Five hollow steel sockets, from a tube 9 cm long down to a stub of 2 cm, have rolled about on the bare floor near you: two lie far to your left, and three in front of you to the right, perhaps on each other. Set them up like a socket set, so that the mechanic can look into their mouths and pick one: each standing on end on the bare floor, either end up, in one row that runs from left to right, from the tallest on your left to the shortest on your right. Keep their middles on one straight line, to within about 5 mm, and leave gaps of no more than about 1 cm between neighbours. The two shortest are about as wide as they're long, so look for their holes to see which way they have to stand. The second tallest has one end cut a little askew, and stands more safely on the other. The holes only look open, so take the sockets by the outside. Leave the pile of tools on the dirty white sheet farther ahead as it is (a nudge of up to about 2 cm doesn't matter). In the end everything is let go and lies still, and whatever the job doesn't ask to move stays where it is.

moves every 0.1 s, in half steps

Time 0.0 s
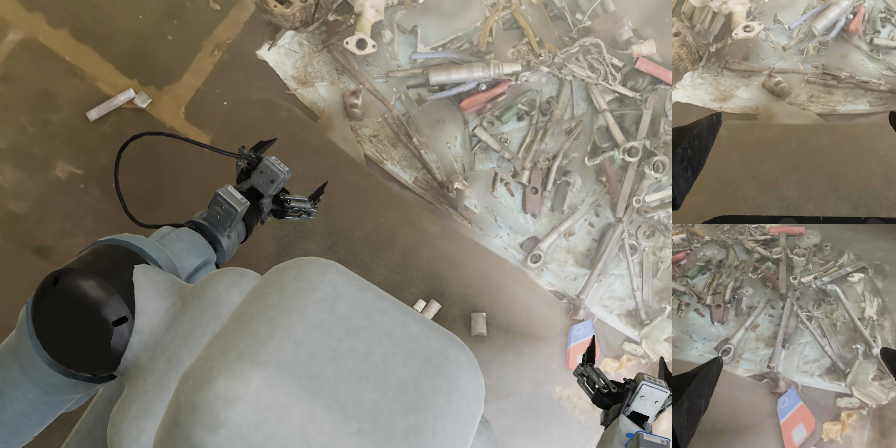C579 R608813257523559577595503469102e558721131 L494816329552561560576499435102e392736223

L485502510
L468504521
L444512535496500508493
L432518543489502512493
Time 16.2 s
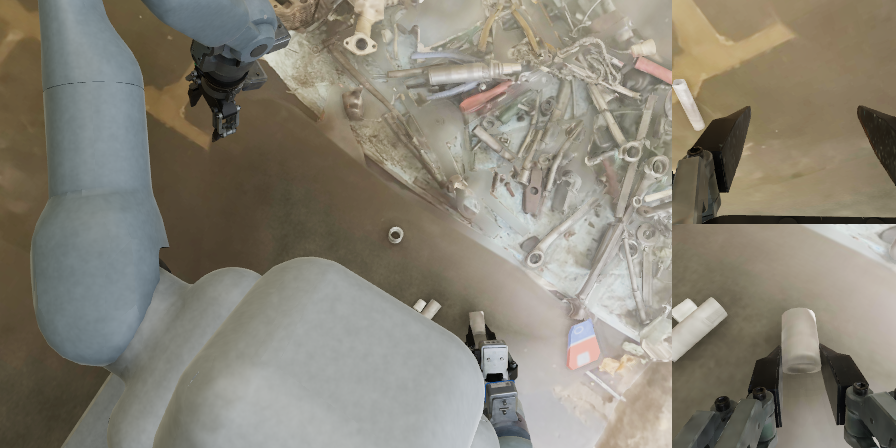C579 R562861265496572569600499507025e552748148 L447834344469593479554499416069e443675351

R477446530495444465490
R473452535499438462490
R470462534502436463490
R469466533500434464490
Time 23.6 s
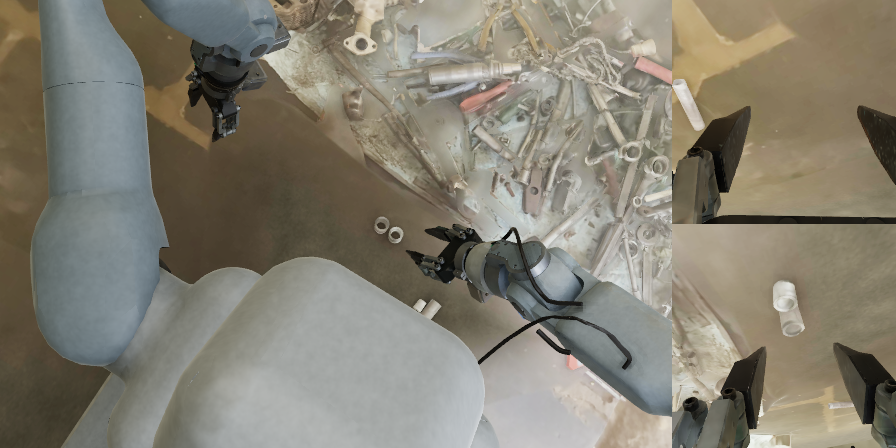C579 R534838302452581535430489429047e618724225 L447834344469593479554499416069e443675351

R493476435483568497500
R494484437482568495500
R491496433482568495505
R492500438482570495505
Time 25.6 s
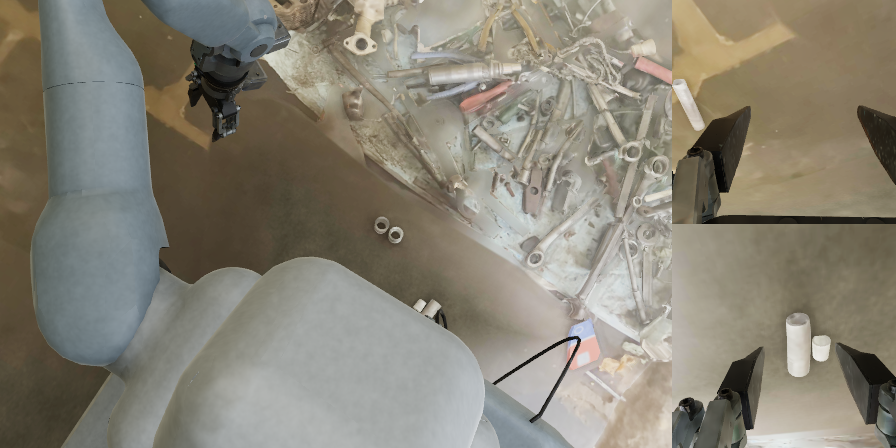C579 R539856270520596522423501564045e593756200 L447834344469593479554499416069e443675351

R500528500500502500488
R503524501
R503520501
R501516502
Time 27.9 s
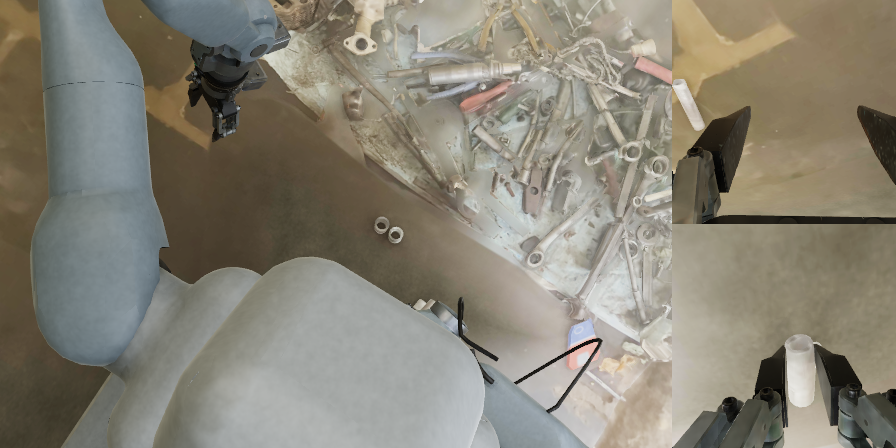C579 R536853272505599514432493573019e595755200 L447834344469593479554499416069e443675351

R475434567497538553490
R481446573496542555490
R479456572493542558490
R484470569490544557490
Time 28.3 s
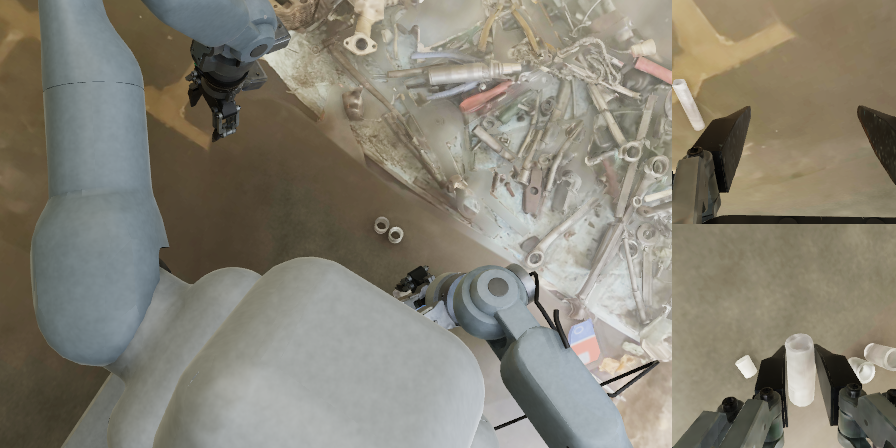C579 R529844284466593512464475590019e597752197 L447834344469593479554499416069e443675351

R485480568490544557490
R483488564489544558490
R479492565489544558490
R479500565489544558490
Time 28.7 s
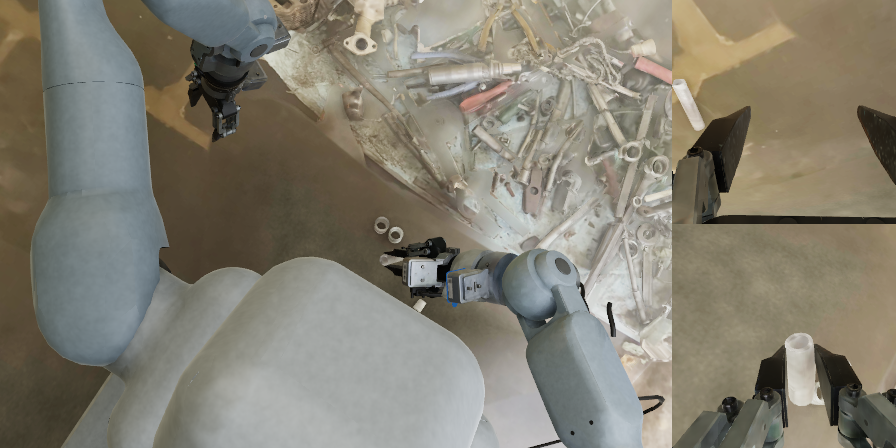C579 R524840296434572522504475597019e593756197 L447834344469593479554499416069e443675351

R476506564489542558490
R477516566487542557490
R475522567487542557490
R481538561489536551490e421548544
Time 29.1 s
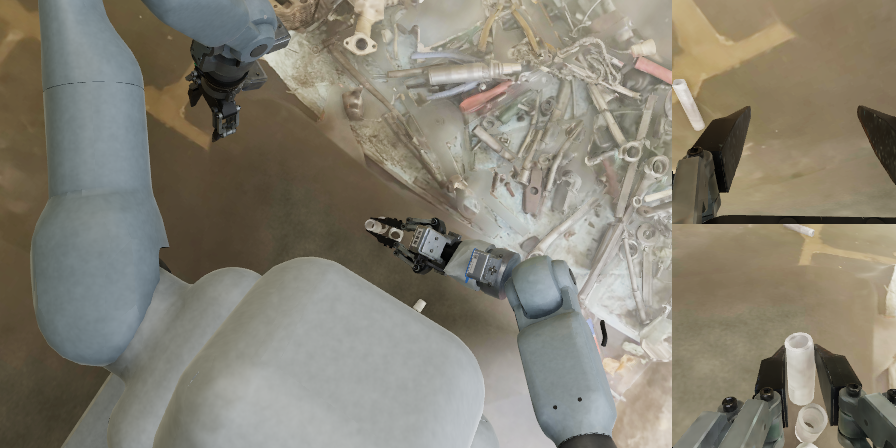C579 R518841308419545537536489593019e583763201 L447834344469593479554499416069e443675351

R485550553488530544490
R496556534490520528490
R506558516493512512490
R512540507497506502490
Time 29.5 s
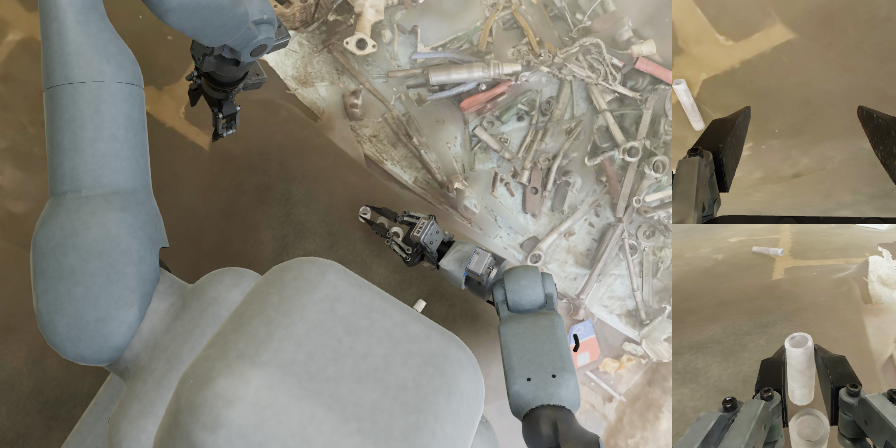C579 R515852315417529548551503586019e571769212 L447834344469593479554499416069e443675351

R507522503
R502506503
hold
R497498502
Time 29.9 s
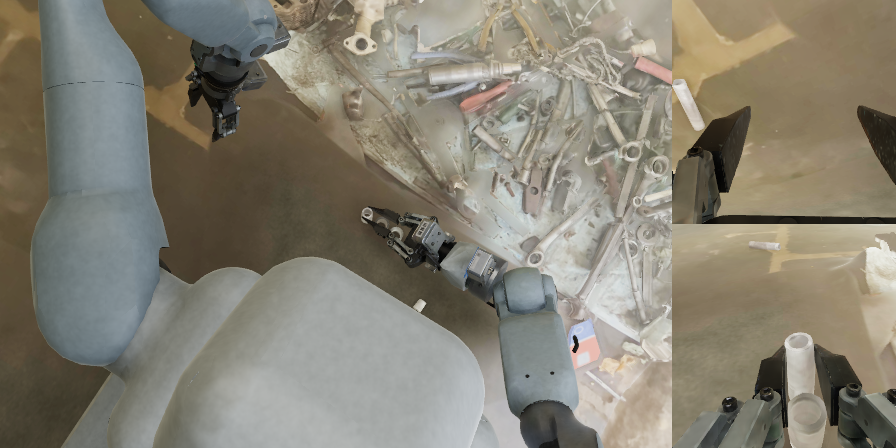C579 R516854315418529548551504586019e570769213 L447834344469593479554499416069e443675351

R497498502
R497498502
hold
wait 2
R503506498500500500506
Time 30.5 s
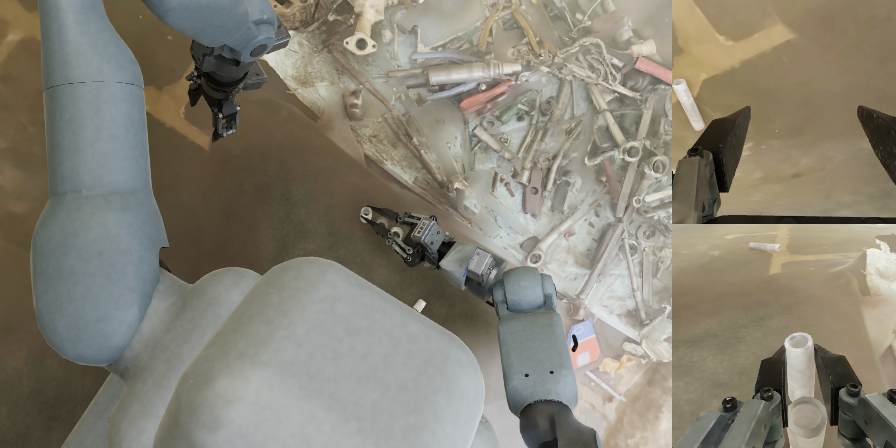C579 R516854315417529548551504586019e570769213 L447834344469593479554499416069e443675351

R509512496
R509512496
R506512498
R502512499
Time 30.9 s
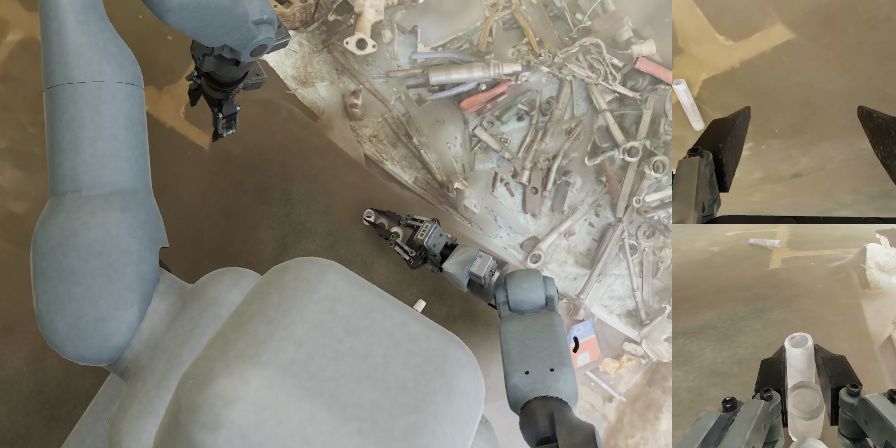C579 R517856315417529548551503586019e569769215 L447834344469593479554499416069e443675351

R502512499
R502510499
R500508500
R500506500498500501516
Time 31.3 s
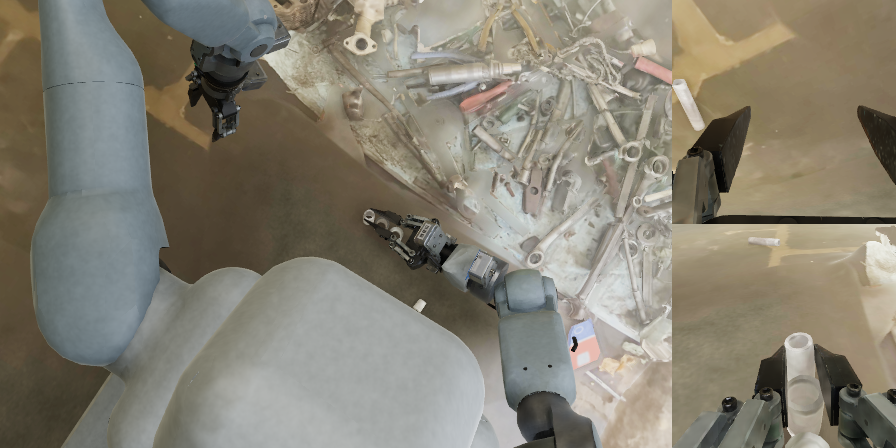C579 R517858315417529548551503586021e569769217 L447834344469593479554499416069e443675351

R502506499498500501516
R501504497500500500513
hold
hold
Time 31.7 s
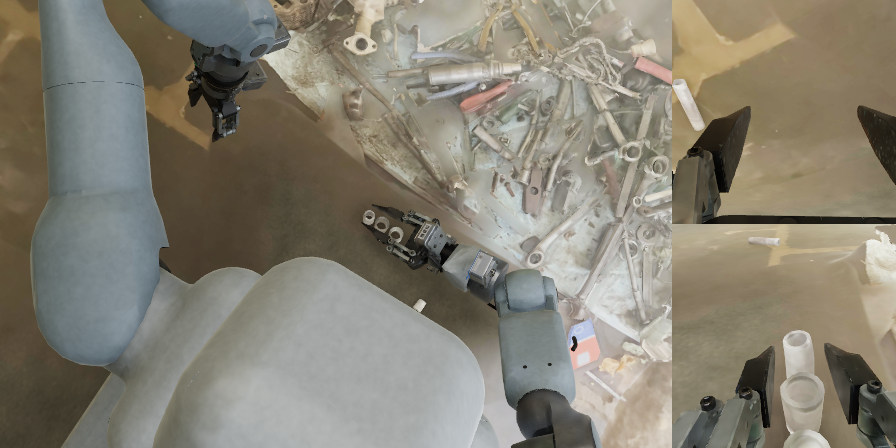C579 R517858315417529548551503586035e569769217 L447834344469593479554499416069e443675351

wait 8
R512486492
R524472486
R536460478483510497500
R539450476468520495500
